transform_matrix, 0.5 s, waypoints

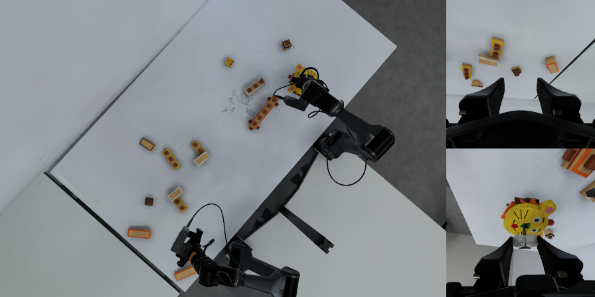R 245 -404 128, 16 -46 -87, 93 36 -2, 45. L 212 369 167, 55 11 -83, -19 98 0, 50. Camera 284 52 1340, 3 -3 -100, -75 -66 0
right matrix: -0.321 0.933 0.162 0.245 0.812 0.359 -0.460 -0.404 -0.487 -0.015 -0.873 0.128; gripper: 0.045
left matrix: -0.813 -0.193 0.549 0.212 -0.160 0.981 0.107 0.369 -0.560 -0.001 -0.829 0.167; gripper: 0.050

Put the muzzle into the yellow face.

right matrix: -0.322 0.931 0.173 0.248 0.807 0.366 -0.464 -0.404 -0.495 -0.010 -0.869 0.125; gripper: 0.000
left matrix: -0.813 -0.193 0.549 0.212 -0.160 0.981 0.108 0.369 -0.559 0.000 -0.829 0.167
